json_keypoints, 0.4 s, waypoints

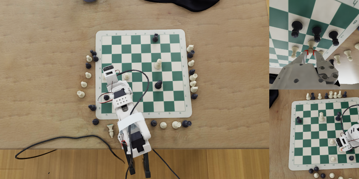R 161 55 39, 41 13 -90, -26 96 1, 10. Camera 1 0 715, 20 -2 -98, -7 -100 1
{"arm": {"points": [111.3, 40.3, 147.5, 164.7, 40.8, 38.9, 156.6, 70.1, 39.4]}}

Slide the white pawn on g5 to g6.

{"arm": {"points": [111.2, 40.3, 146.4, 163.4, 42.9, 37.6, 156.5, 67.8, 37.9]}}
